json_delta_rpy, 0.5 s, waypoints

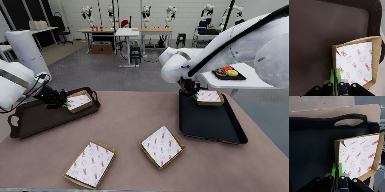R 661 -342 43, -10 -63 -77, -12 -76 64, 8. L 586 406 32, 34 -45 -83, 50 -66 56, 7. Camera 12 -30 493, 82 0 -57, 0 -100 0

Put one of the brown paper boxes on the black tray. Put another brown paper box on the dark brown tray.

{"right": {"position": {"x": 0.1, "y": 2.6, "z": -10.7}, "rotation": {"roll": 0.0, "pitch": 0.0, "yaw": 0.4}, "grip": 0.25}, "left": {"position": {"x": 0.4, "y": 1.6, "z": -3.9}, "rotation": {"roll": 0.0, "pitch": -0.3, "yaw": 0.0}, "grip": 0.25}}
